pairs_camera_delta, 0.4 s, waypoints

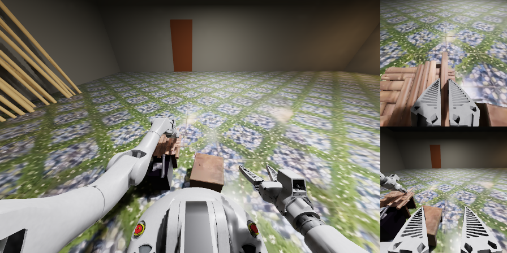R 302 194 504, 2 -21 98, 100 1 -2, 119. L -130 90 955, 3 27 96, 100 3 -4, 23. Base. Camera 987, 0 -81 -59

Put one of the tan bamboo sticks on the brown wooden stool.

R: position x=+0 y=+0 z=+0 grip=-1 | L: position x=+30 y=-13 z=-34 rotation rx=-0.6 ry=-0.2 rz=-0.1 grip=-11 | base forward=+0 left=+0 turn_left=+0.0
